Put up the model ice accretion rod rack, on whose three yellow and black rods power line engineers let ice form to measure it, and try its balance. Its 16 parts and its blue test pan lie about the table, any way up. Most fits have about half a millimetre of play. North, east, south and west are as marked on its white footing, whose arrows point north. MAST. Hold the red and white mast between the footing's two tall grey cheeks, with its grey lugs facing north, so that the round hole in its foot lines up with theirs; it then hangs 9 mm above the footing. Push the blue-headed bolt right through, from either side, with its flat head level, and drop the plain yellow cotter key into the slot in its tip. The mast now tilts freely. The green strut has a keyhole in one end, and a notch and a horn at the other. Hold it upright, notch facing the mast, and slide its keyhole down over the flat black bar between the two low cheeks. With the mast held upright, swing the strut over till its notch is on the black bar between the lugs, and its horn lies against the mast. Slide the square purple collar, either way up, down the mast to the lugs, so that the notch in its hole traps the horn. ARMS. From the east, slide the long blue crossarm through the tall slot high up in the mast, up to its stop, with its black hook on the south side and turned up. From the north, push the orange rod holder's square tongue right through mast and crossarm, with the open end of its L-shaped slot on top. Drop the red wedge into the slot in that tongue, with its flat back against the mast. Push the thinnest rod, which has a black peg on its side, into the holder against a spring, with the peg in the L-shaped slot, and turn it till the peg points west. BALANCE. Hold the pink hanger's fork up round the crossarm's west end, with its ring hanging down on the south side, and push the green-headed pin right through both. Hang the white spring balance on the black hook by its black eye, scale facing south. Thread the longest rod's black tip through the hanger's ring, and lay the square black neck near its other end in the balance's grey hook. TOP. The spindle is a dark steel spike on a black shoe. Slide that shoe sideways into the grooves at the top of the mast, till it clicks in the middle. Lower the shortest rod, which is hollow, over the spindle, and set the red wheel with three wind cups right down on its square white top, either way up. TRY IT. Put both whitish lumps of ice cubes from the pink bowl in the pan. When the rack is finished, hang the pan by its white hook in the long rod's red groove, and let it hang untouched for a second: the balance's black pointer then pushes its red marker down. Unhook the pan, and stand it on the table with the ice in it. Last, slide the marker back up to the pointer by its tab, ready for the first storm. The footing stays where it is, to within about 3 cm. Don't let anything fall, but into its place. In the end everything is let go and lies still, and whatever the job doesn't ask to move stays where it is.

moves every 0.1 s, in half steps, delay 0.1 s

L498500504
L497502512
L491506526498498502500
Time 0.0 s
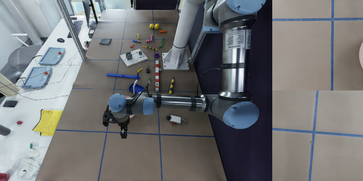C554 R480706744497600496496504600087 L478701323505600498501502600088

L486510547496498504500
L480514569496496508500
L477520591497496510500
L476522613497494512500
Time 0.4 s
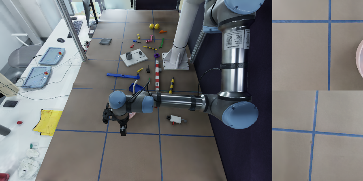C554 R480706744497600496496504600087 L476702327503600497500503600088

L477526637499494514500
L482526659501492516500
L487528681505492518500
L497526700511490519500
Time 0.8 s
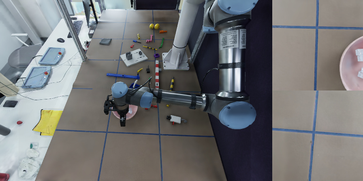C554 R480706744497600496496504600087 L473705343498600496497504600088

L507524718515488519500
L522520733521486519500
L539516744527486517500
L555508751533484514500
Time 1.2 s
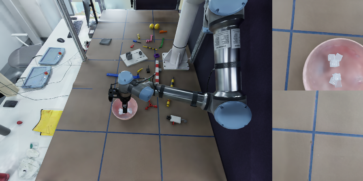C554 R480706744497600496496504600088 L473708368490599501493498600088

L572500757539484510500
L562498695532488506500
L574490694534486502500
L586484694538486498500
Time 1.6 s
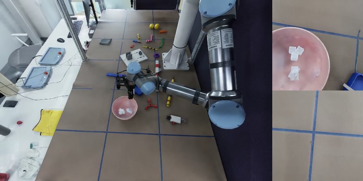C554 R480706744497600496496504600088 L480709396484598514487484598088

L603474705542484494500
L617466710546482492500
L627456706547482487500
L630450691549482483500
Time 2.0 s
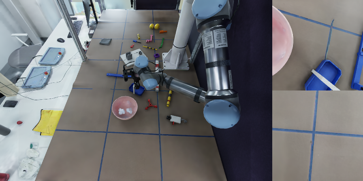C554 R480706744497600496496504600088 L491707420484594529480469593088

L629444673547484480500
L622444654543486478500
L613444630539488478500
L598450607533488480500
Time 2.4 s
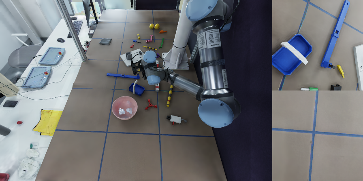C554 R480706744497600496496504600088 L506701442488588546471453584088

L581456584525490483500
L559468559519494487500
L538478538512496491500
L521488521508498496500
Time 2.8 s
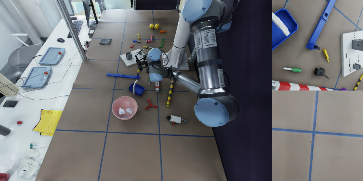C554 R480706744497600496496504600088 L516695453493583555464446576088

L511494511
L506496506
L504498502
hold
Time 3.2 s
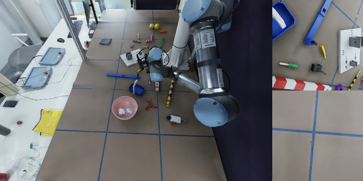C554 R480706744497600496496504600088 L518694454493582557463445575088

hold
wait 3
L498504500500498498500
L500514500502494494500
L502530500503488488500
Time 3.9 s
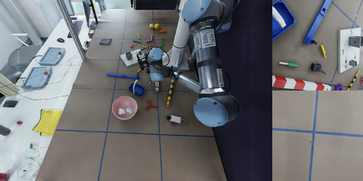C554 R480706744497600496496504600088 L518694455493582557463445575088

L506550498507480482500
L512568497511472473500
L518586493514466467500
L525598489518458459500
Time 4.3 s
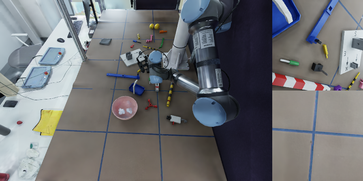C554 R480706744497600496496504600088 L519699454495581559454446570088

L533608484520454453500
L541614478521450447500
L548616469521448441500
L554616463523446437500
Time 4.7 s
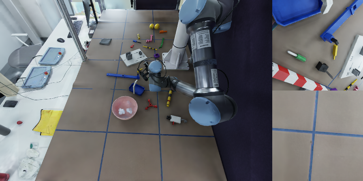C554 R480706744497600496496504600088 L523712453498576564433451556088

L560610455521448435500
L563602451521448435500
L565592446519452435500
L565582444517456437500
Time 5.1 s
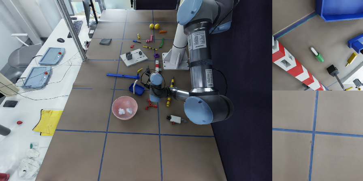C554 R480706744497600496496504600088 L530725448502570571412468535088

L561568445515460441500
L553556449513466449500
L544544458510472457500
L532530468506480470500
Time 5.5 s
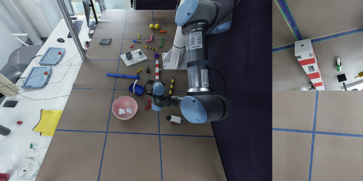C554 R480706744497600496496504600088 L537734441506564576402489517088

L521520479505488480500
L511512489503494488500
L506506496502496494500
L502504498
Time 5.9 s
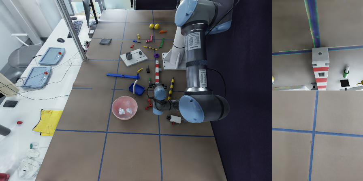C554 R480706744497600496496504600088 L540736438508562578401499510088

hold
hold
hold
hold
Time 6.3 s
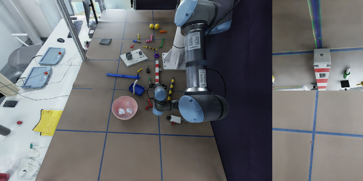C554 R480706744497600496496504600088 L540737438508562578400500510088

hold
hold
L503506510500500500468
L505512518500500500468
L505520526500500500468
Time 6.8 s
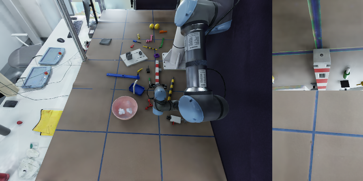C554 R480706744497600496496504600088 L540737438508561579400500510088

L508524530
L508526530500500500482
L508526530
L507524526
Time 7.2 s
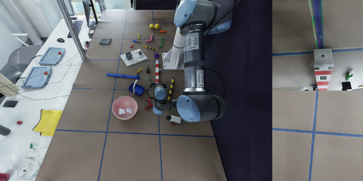C554 R480706744497600496496504600088 L541739441508561579400500510056

L505522524
L505518522
L503518520
L503516518
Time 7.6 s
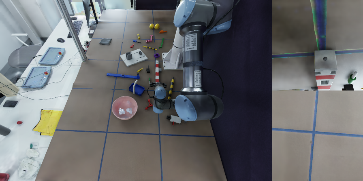C554 R480706744497600496496504600088 L542742444508561579400500510055

L503514518
L503512516
L503512514
L501510512
